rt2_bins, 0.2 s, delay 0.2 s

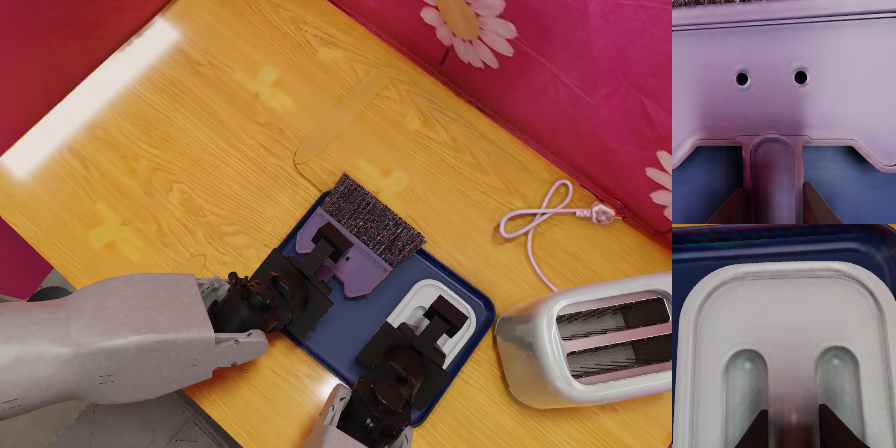R 554 -166 23, 60 2 -80, 3 -100 0, 23. L 512 -6 27, 47 -1 -89, -3 -100 0, 25. Camera 430 -124 819, 20 18 -96, 67 -74 0

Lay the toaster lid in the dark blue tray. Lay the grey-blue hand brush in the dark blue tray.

0 128 126 127 127 127 128 148 131 131 129 130 126 129 141
